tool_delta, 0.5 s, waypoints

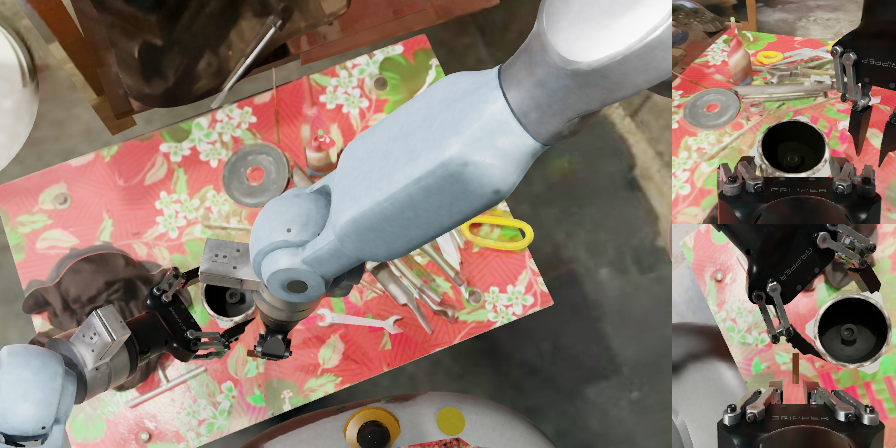R -81 1020 118, -16 96 -21, 12 23 97, 22. L -128 1032 184, 62 64 45, 58 0 -81, 76. Camera 1073, 0 97 26, 100 0 0

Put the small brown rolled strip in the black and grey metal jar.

R505503527500500500499 L499486496501500500459
